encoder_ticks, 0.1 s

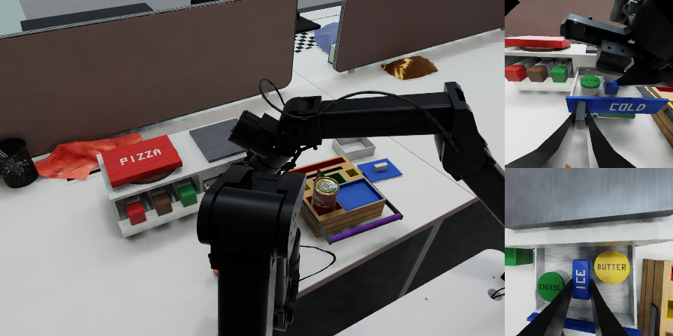R joints 47 138 126 -52 16 49, 406 98 85, 47 15 -87, -1 -98 -18, 26. L joints -41 106 18 79 -42 -6, 340 155 69, 98 0 -20, 0 -100 0, 12. Camera -113 349 631, 68 -35 -65, -45 -89 0
2588,3617,3481,1459,2235,2603,26,1583,3257,2248,2943,1572,1981,12

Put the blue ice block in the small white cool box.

2589,3621,3505,1427,2237,2603,0,1583,3257,2248,2943,1572,1982,0
